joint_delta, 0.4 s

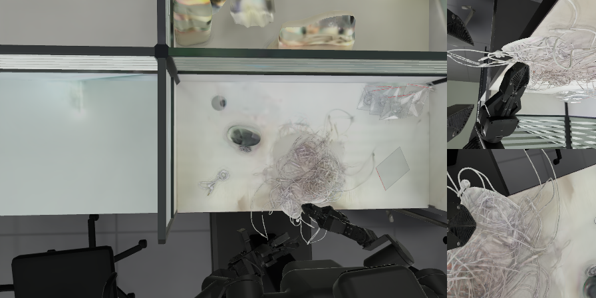R joints 49 -37 22 -147 23 43 33, 134 -75 22, 23 54 -81, 92 -40 0, 0. L joints 48 49 -42 -117 77 -1 -23, 29 -16 61, 41 -88 -25, 11 -23 97, 80. Camera 378 314 1162, -2 -6 -100, -1 -100 6

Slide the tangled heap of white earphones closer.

R371552618518560590538500 L499501500500502501501501
